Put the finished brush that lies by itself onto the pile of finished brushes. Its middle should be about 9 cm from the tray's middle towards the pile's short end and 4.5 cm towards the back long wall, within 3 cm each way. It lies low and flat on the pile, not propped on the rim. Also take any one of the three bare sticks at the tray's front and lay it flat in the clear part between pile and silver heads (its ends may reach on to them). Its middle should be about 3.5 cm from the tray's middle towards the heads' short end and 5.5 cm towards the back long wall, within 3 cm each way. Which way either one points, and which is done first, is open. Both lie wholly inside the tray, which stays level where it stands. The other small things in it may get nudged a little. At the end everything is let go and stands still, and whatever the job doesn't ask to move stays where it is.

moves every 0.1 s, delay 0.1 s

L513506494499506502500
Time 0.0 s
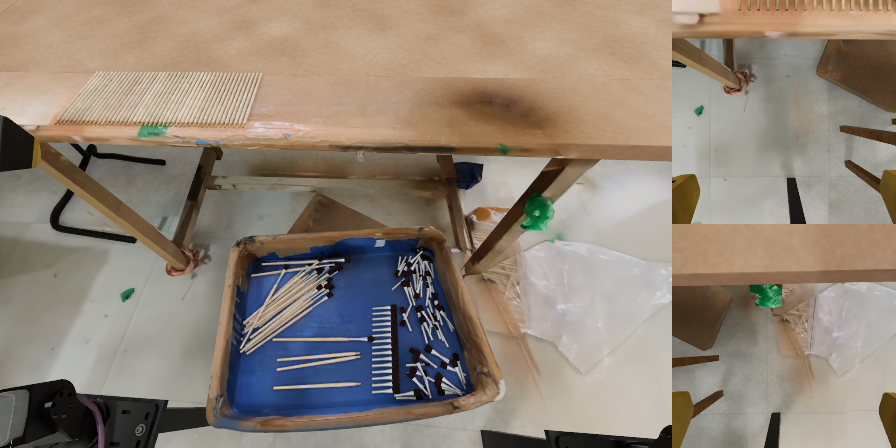C559 R617562302504586551600500492094 L394567314505589546600497495095

L527512489497511503500
L545521481496519505500
L554523476496524507500
L557525473496526508500
L557525474496526508500
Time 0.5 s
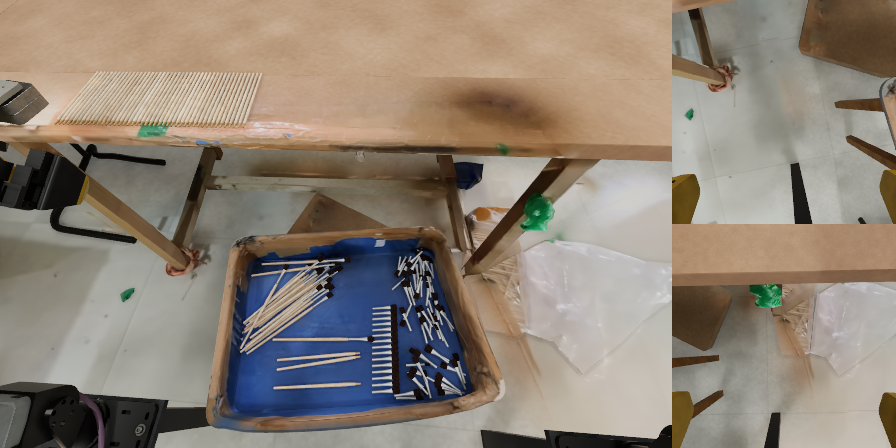C559 R617562302504586551600500492094 L413576306511593536594501467095

L556528476496524508492
L555529477496523508492
L555530477496523508482
L555532479496523508486
L556535479495523509480
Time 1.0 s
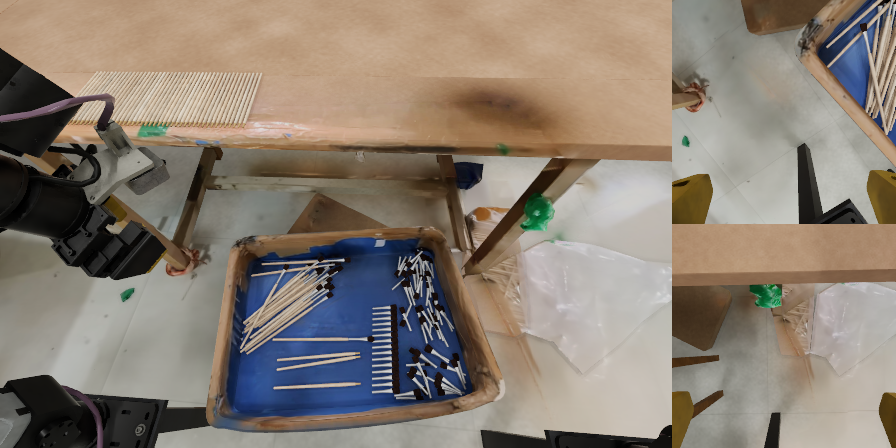C559 R617562302504586551600500492094 L438588295514596523573506431074

L556536480495523508487
L557536480495524508481
L556537479495524508487
L556538478495526508480
L557537479495527507487
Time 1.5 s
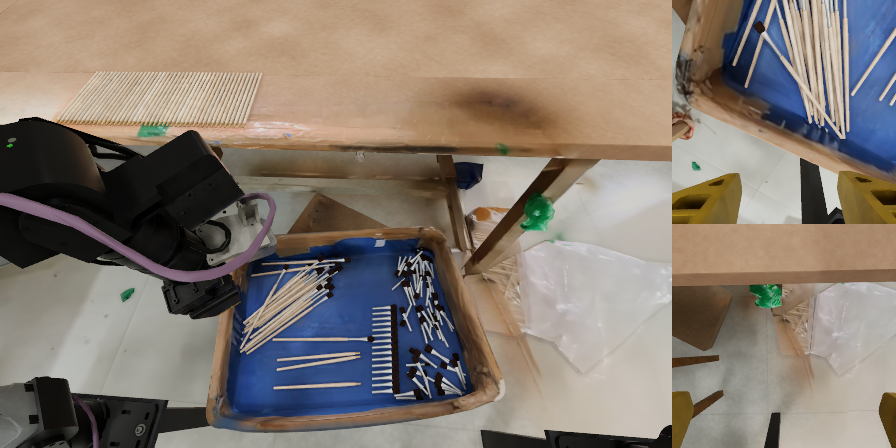C559 R617562302504586551600500492094 L461605285506599510543506410044

L559536480495528505481
L560536480495529504487
L553536480494527504490
L547535481494525504500
L536529485495516502500
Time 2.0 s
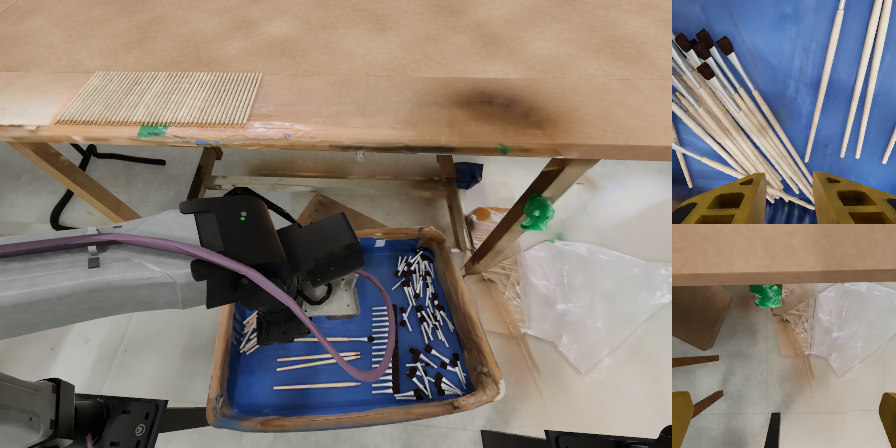C559 R617562302504586551600500492094 L482620278500600503512503401023

L527523487496509500500
L515512491497504499500
L509504494498502499500
L505499496
L503499496
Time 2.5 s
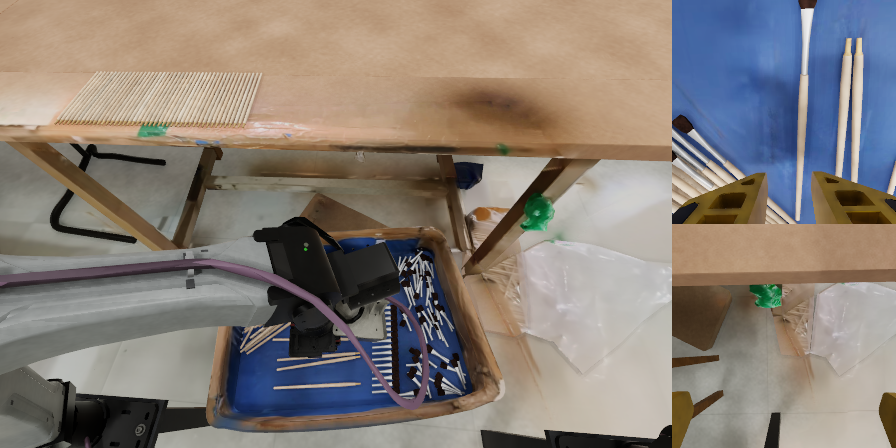C559 R617562302504586551600500492094 L490628276499600501502501400023

L503499496
L502499496
L502499496
L501500495
L501500495
L501500495
L501500495
L501500495
L501500496
L499501497
L498501498
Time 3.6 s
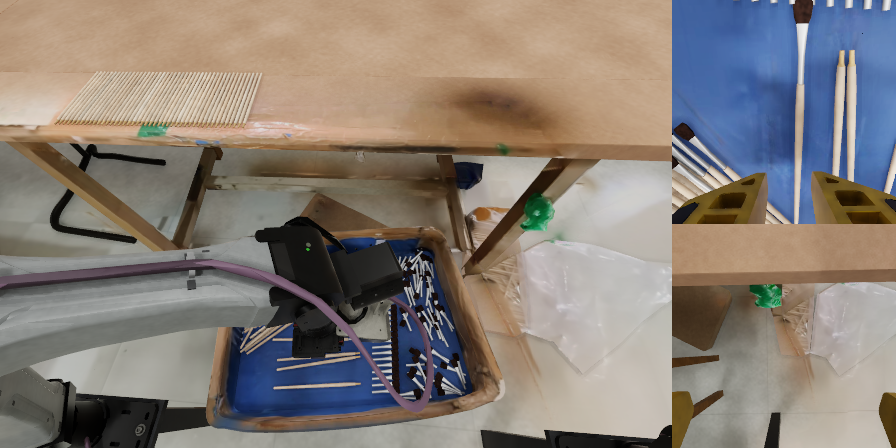C559 R617562302504586551600500492094 L491627275501600501502501400023

L497501498
L497501498
L497501498
L497501498
L497501498
L497501499
L497501499
L497501499
L498501499
L498501499
L495506497
L492512496499502501500
L492517495
L493519496
L498515498
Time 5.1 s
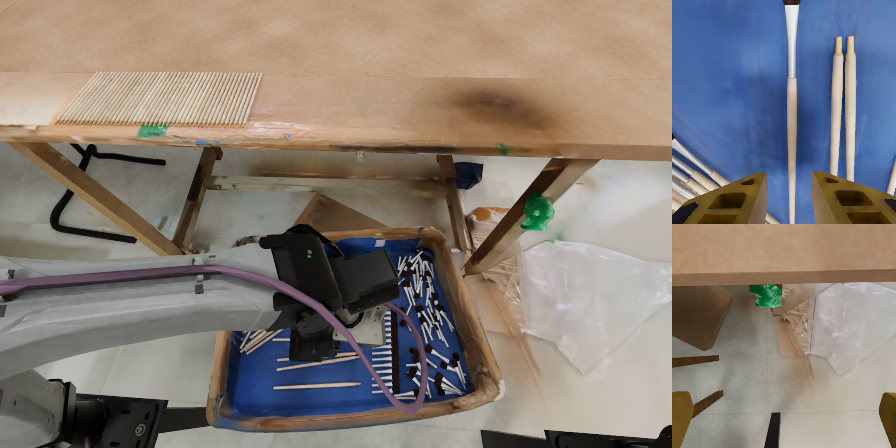C559 R617562302504586551600500492094 L489631274498600499501499400023

L500515499
L499515499
L498517499
L497518499
L497518499
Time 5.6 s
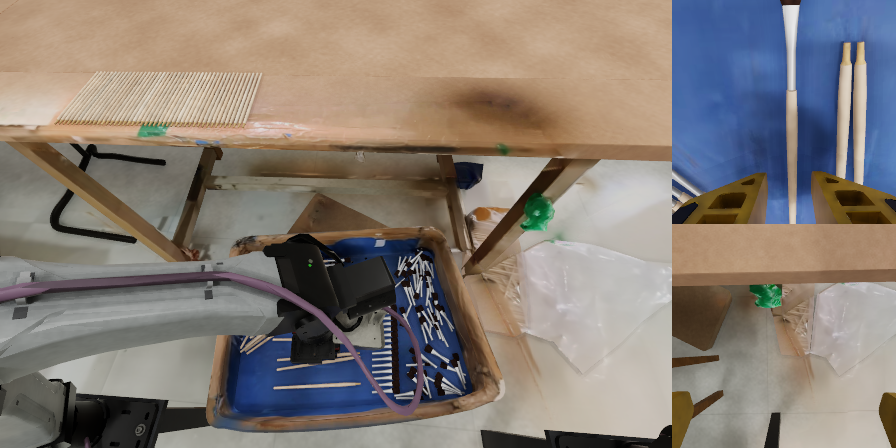C559 R617562302504586551600500492094 L490635274500600500500500400023

L497517499
L497517499
L496518499
L495521498
L495513498
L495505498
L495505498500501502477
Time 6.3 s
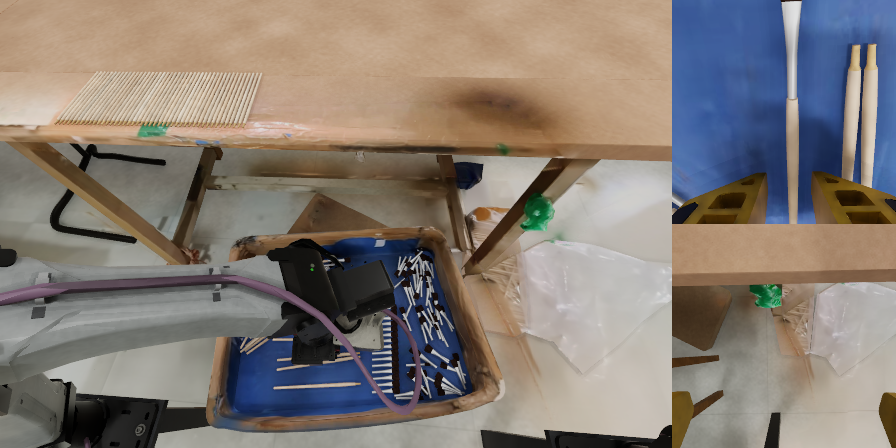C559 R617562302504586551600500492094 L490637274500600500500500400023

L495506498500501502477
L496506499500500502493
L495506500
L495506500
L495506500
L495492500
L495479500500498502497
L493468504500489502497
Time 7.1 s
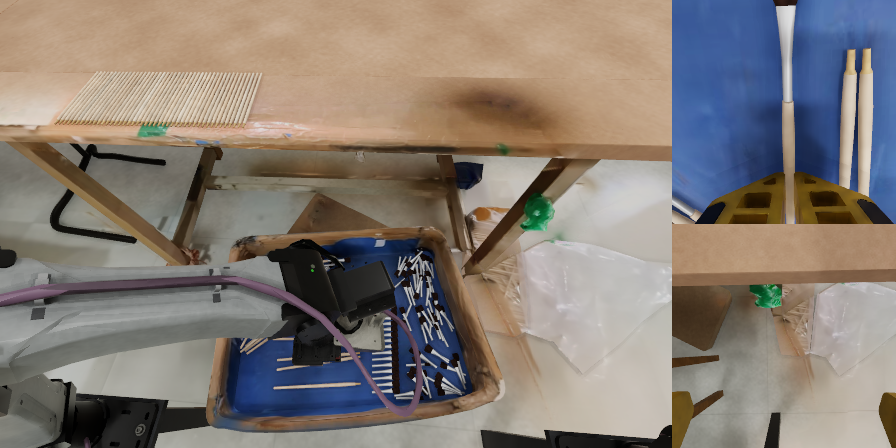C559 R617562302504586551600500492094 L490636274499600499500499400004

L491461509500480500497
L483465518500473500497
L476468525501469500497
L473477533501466500497
L473485534501466500497
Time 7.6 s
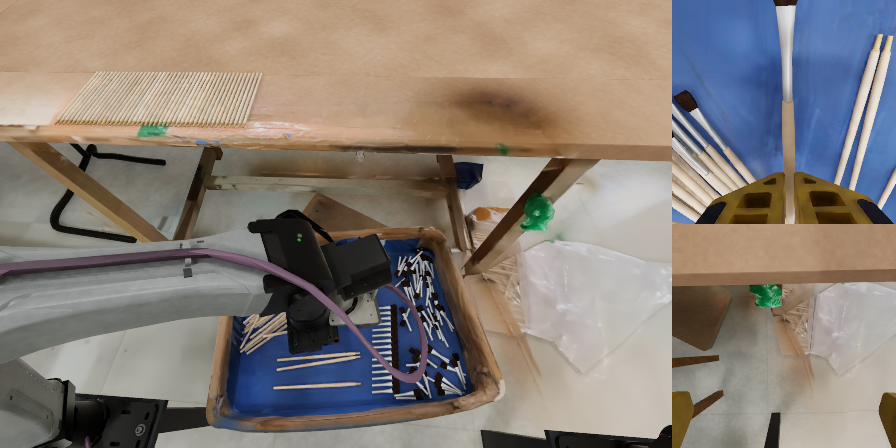C559 R617562302504586551600500492094 L486627280499600499526499403004

L474495532501467499497
L475502529501468500497
L480509520501472499497
L488513513502476499497
L494512507502484498497
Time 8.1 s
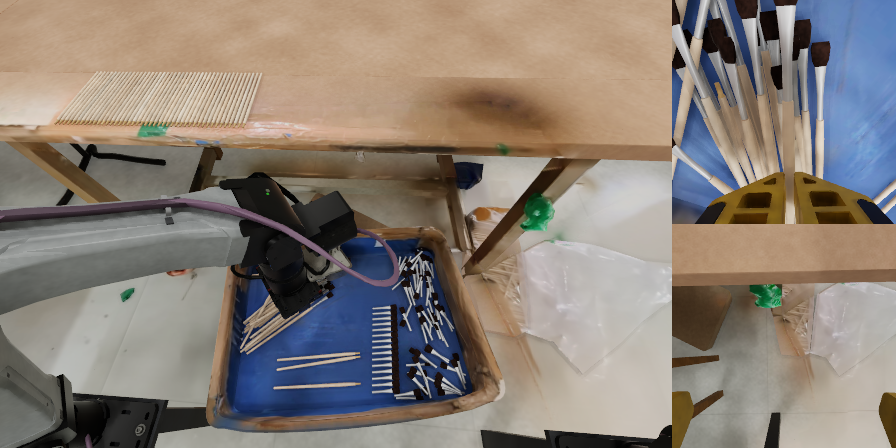C559 R617562302504586551600500492094 L477630289497600498558500418004

L498510505502490498497
L498508505502493498497
L497508504501495499497
L495506503501496500497
L495504503501496500497
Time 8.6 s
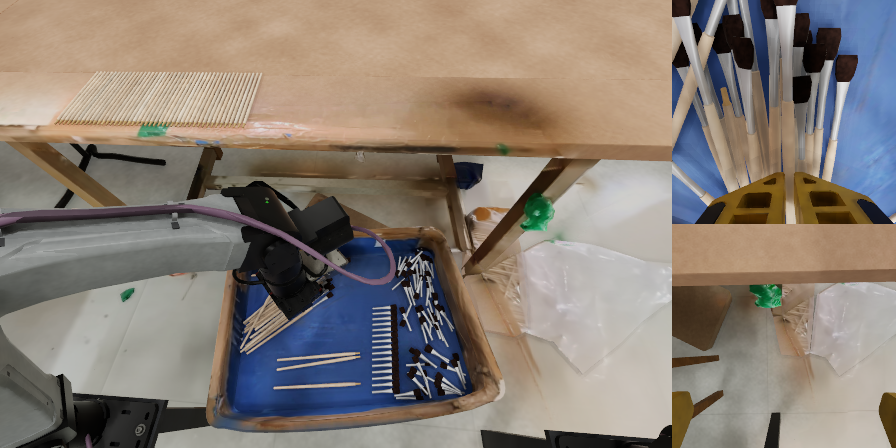C559 R617562302504586551600500492094 L478632290500600499562499422004

L494504503500496501497
L494503503500496501497
L494503502500497501497
L494503502500497501497
L494503502500497501497
L494503502500497501497
L494503503500497501497
L494503502500497501497
L495502502
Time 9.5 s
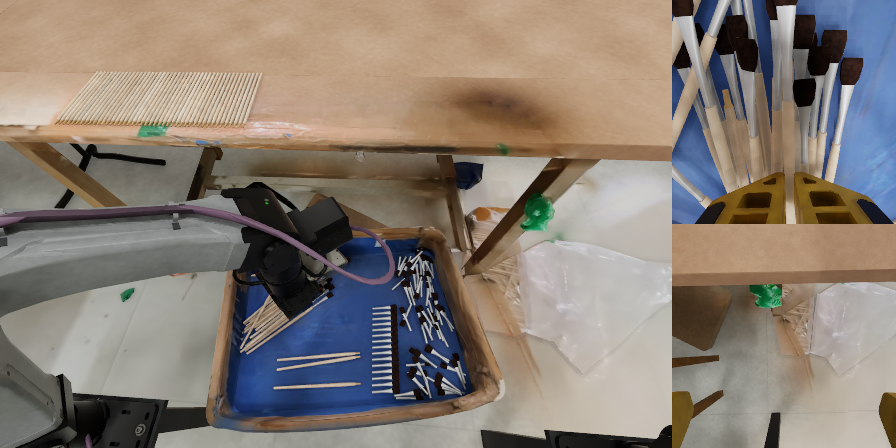C559 R617562302504586551600500492094 L478633290500600499564499423004

L497501501
L497500501
L497500501
L497500501
L497500501
L497500501
L497500501
L498500501
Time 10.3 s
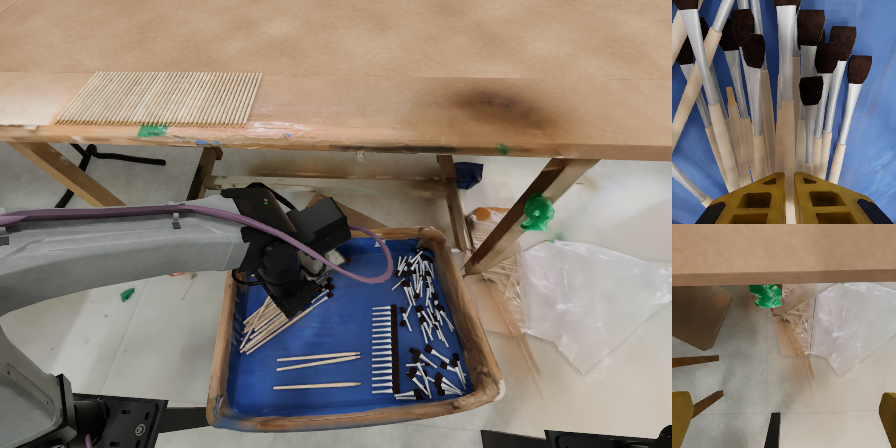C559 R617562302504586551600500492094 L477633290500600499564500423004

L498499502
L499499502
L500499501
L500499501
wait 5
L500499500501500500514
L500498500501500500514
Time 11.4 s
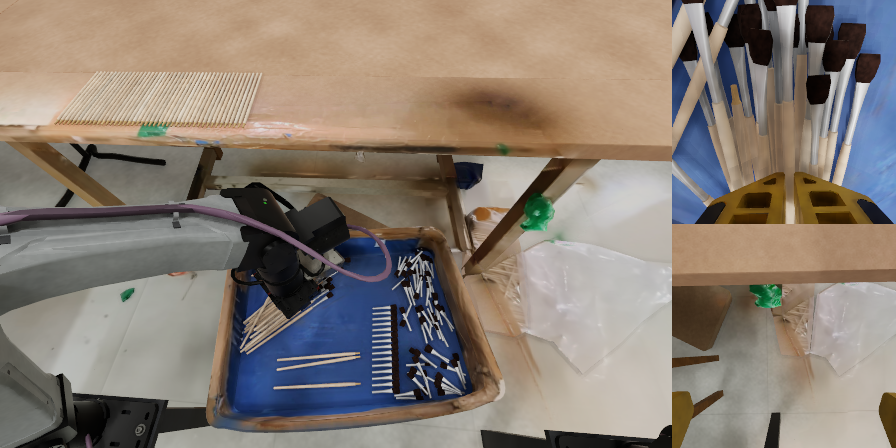C559 R617562302504586551600500492094 L477634290499600499565500424005

L500498500500500500511
L501498500
hold
L501498500
L501483500501503500500
L501468499500505499500
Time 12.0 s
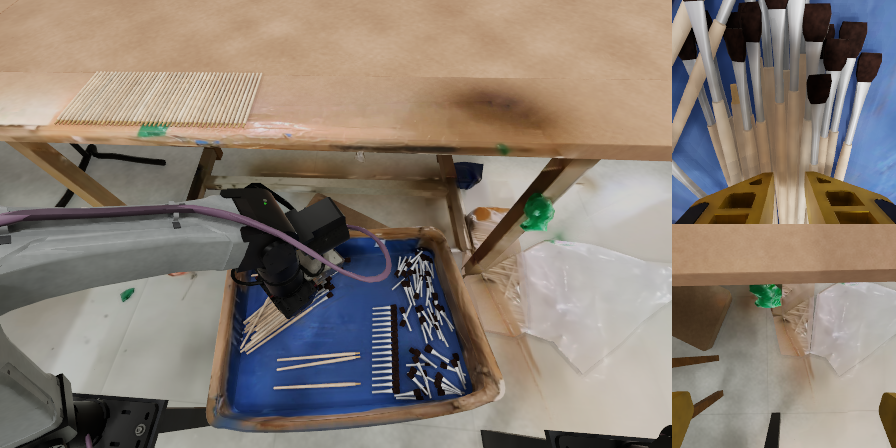C559 R617562302504586551600500492094 L477634290499600499565500424016

L500461485501515499500
L500459470501525498500
L496471454501532499500
L494485444500536501500
L491503446499535503500
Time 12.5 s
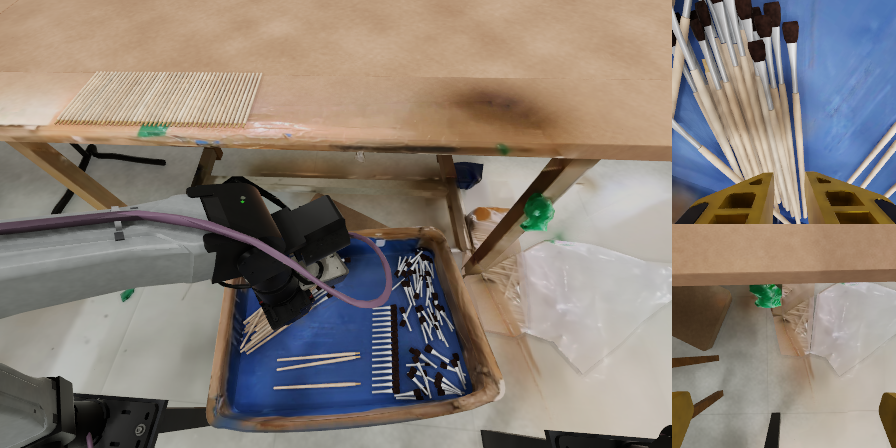C559 R617562302504586551600500492094 L477623279502600500544499410016

L492511453499534502500
L496515469500528500500
L501516482501524498500
L506508494502516496500
L508502499502510496500
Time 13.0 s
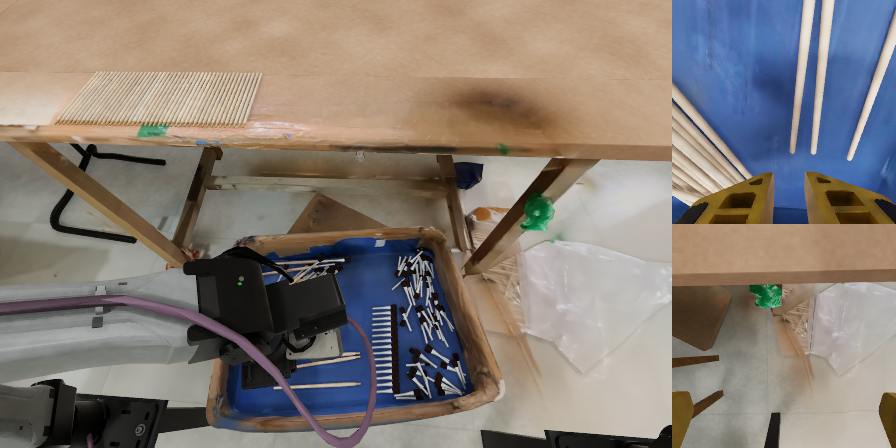C559 R617562302504586551600500492094 L473629266496600498514499401016

L507498500501506496500
L505498499501505497500
L503498499501504498500
L502498499501504499500
L502498498501504499500
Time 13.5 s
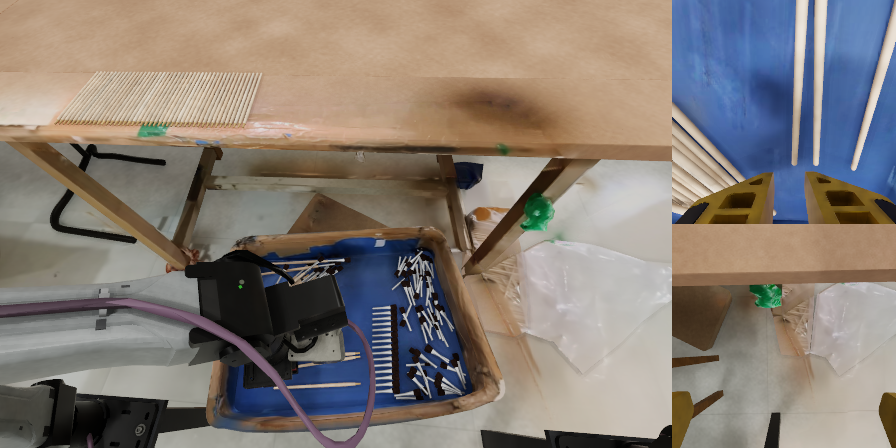C559 R617562302504586551600500492094 L475630267499600499511499401016

L502497498501503499500
L502497498500503499500
L502498498500503499500
L502497498501503499500
L502497499501503499500
L502497499501503499500
L502497498501503499500
L503505498501504499500
L504513498501505499500
L504516498500505499500
L504517498500505500500
L504517498500504500500
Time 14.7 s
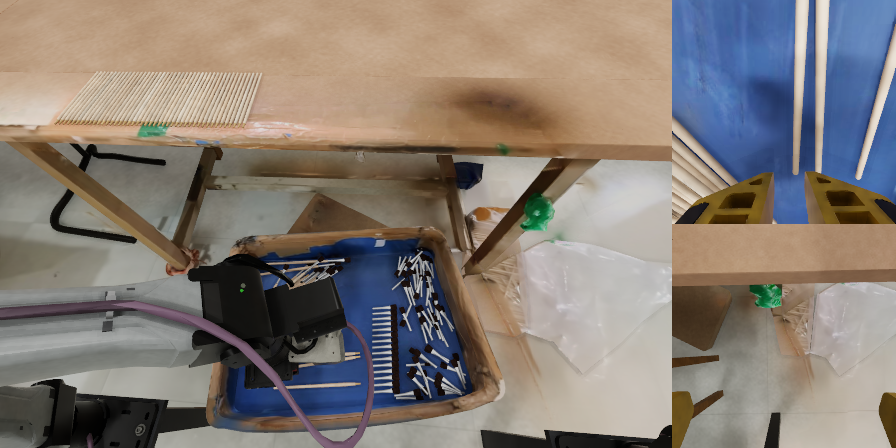C559 R617562302504586551600500492094 L475632267500600499510499401016

L503516498500504500500
L502516497500503500500
L502516498501503500500
L502516498501503500500
L502516498500503501500
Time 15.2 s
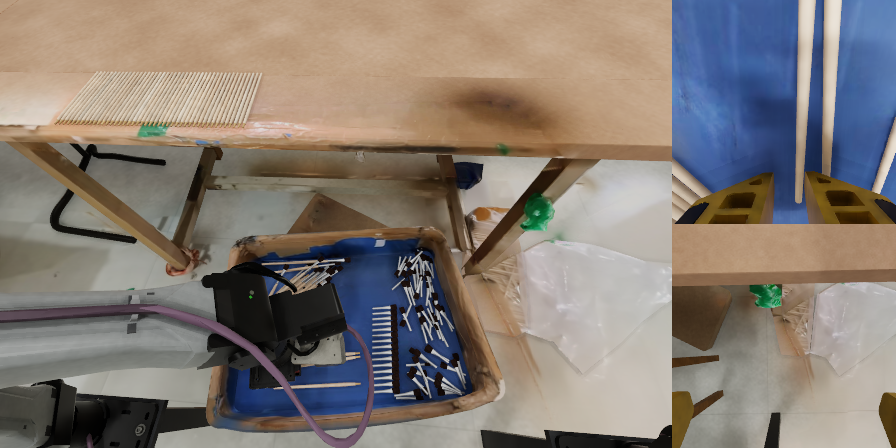C559 R617562302504586551600500492094 L475636267500600499510499400016

L501518497500503501500
L501521497500503501500
L501514497500503501500
L501507497500503501500
L501507497500503501484
L501507497500503501484
L500508497500503502495
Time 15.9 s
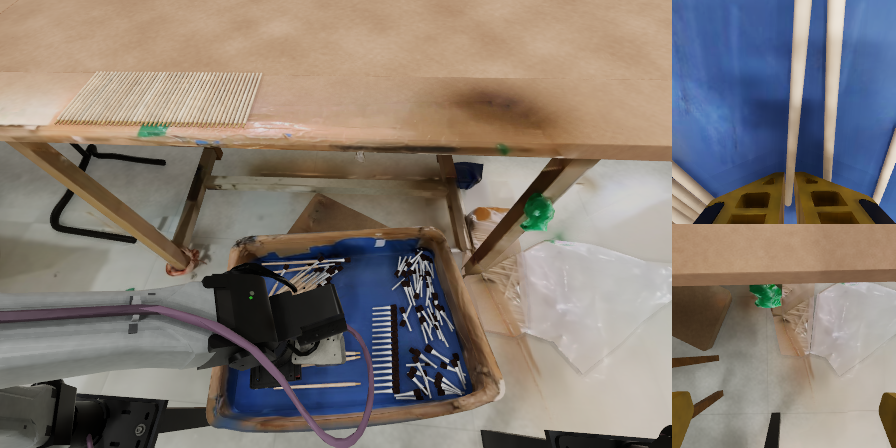C559 R617562302504586551600500492094 L475637267500600500510499400004

L500508497500503502500
L500507497500503502500
L500507497499503502500
L500492497499503502498
L500476497499503502498
L512468506500493501498
L523463515500483500498
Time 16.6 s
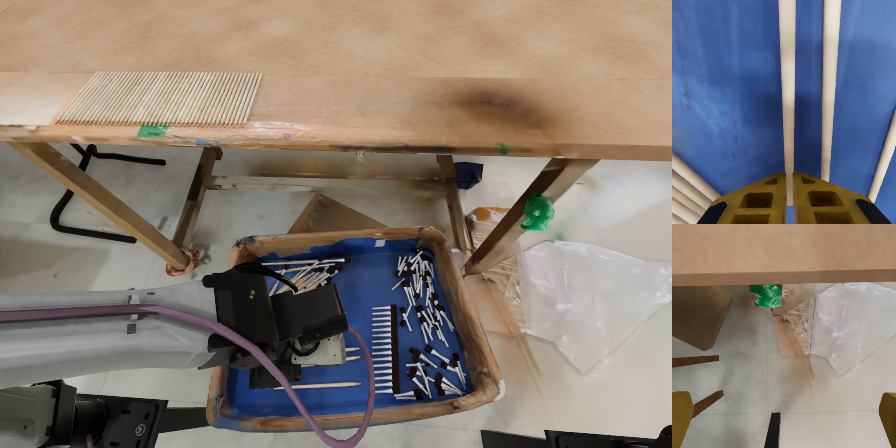C559 R617562302504586551600500492094 L476633267499600500510500400003

L532472524500474500498
L531487529499468503498
L528500531497465505498
L529504531497465504498
L529507528498466503498
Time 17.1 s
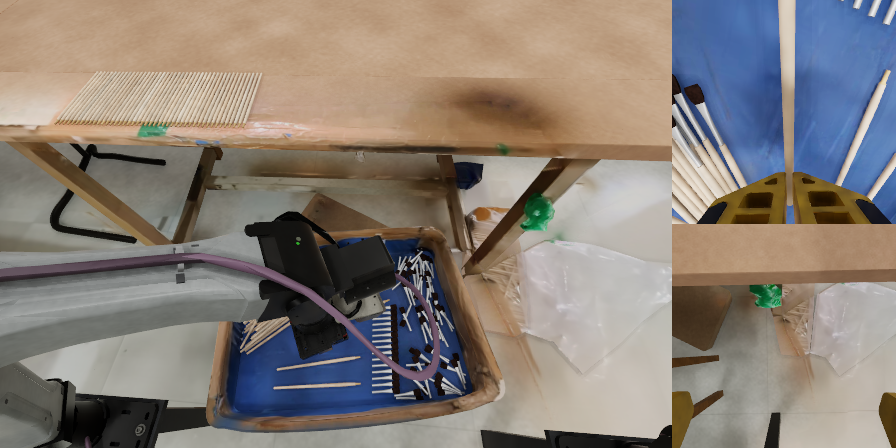C559 R617562302504586551600500492094 L492627279501600501543500410003

L528511526499467502498
L518516517499472502498
L510520511499477502498
L502517505499484502498
L504512505499490500498
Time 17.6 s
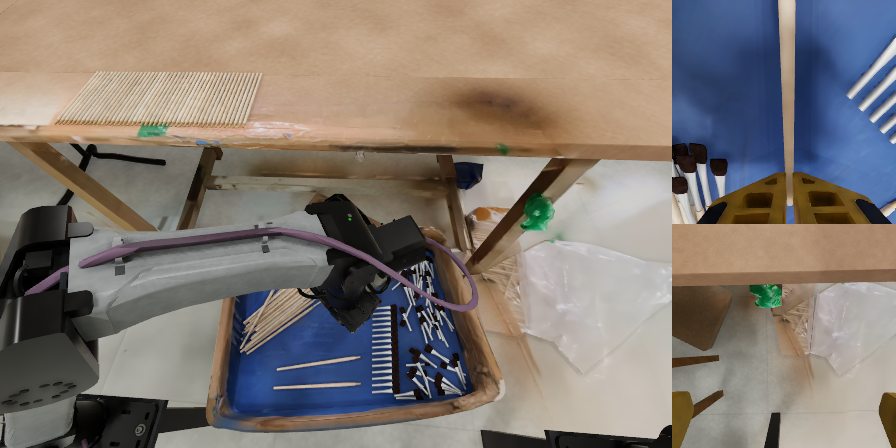C559 R617562302504586551600500492094 L500634285499600500569501427003

L504509504500494499498
L503509504500497499498
L502509503
L500510502
L498509501
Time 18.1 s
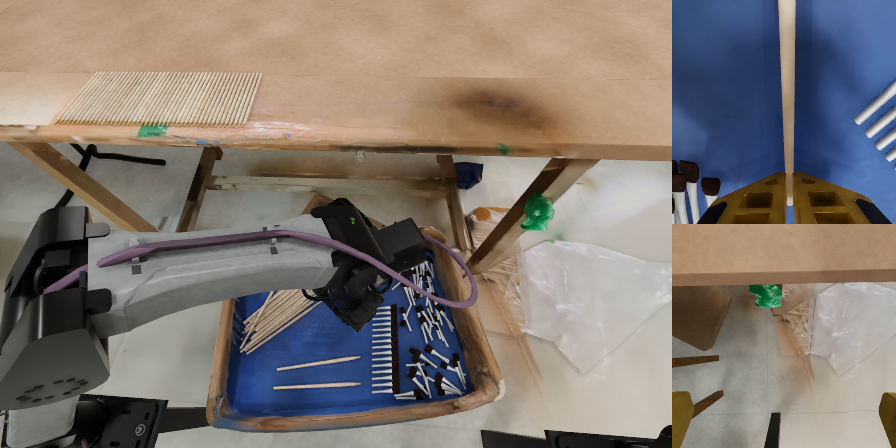C559 R617562302504586551600500492094 L501636286501600501571500430003

L498508501
L498507501
L498506501
L498506501
L498506501
L498506501
L497506501
L497506501
L497505501
L497505501
L498505501
L498505501
L498503501499498502515
L498500501499498502515
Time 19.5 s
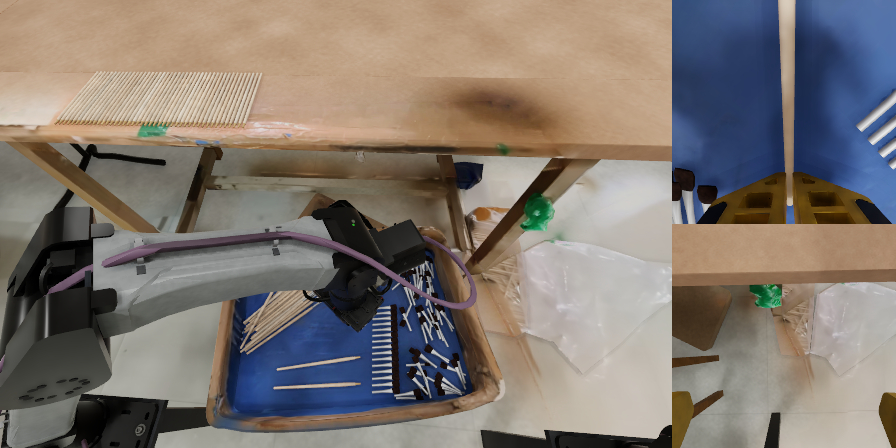C559 R617562302504586551600500492094 L501637286501600501571500430005

L498487501499498502511
L498473501
L489457500501499499500
L478446499503500497500
L458441498506501494512
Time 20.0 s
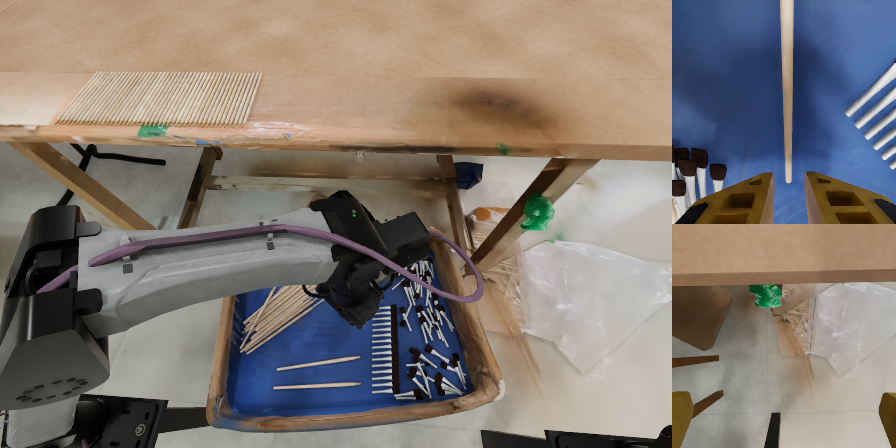C559 R617562302504586551600500492094 L501631286500600500572500430016

L448438500509502491512
L442445502511503489525
L445453504513503487520
L446461504514504487529
L446464504514505487519
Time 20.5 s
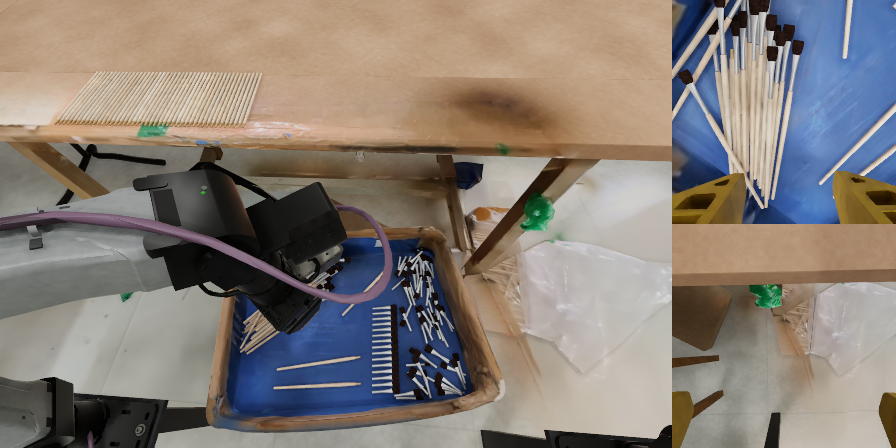C559 R617562302504586551600500492094 L474610283511599510571499430055

L448466505514505487527
L449467505514505488518
L455472504513505490521
L460476503511505491513
L468483502509505494508
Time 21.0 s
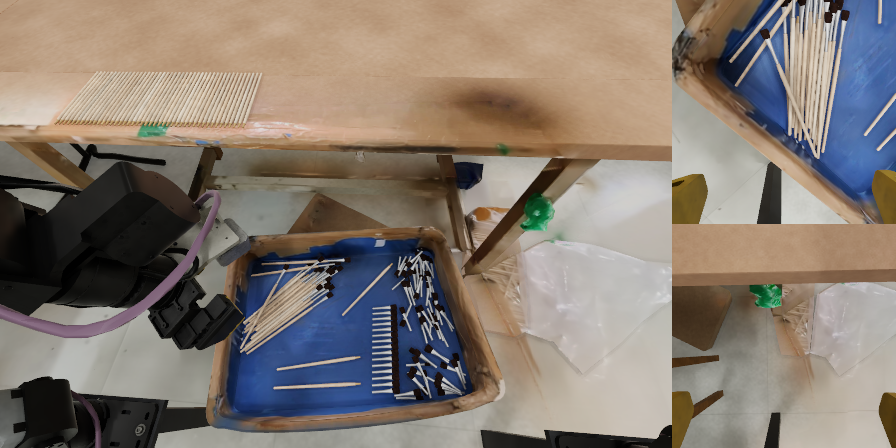C559 R617562302504586551600500492094 L453599283527593525570499429092

L473487500506505496500
L486493498503506498500
L494496497502505498500
L500498497501505499500
L501498498501504499500
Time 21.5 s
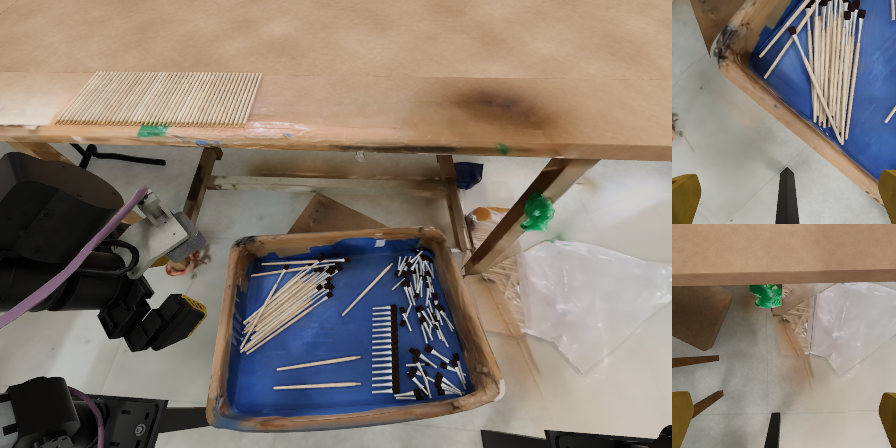C559 R617562302504586551600500492094 L446596283529591528569501427093

L502496499501503498500
L502496499501502498500
L502496499
L502496499
L502496499
L502496499
L501496499
L501496500
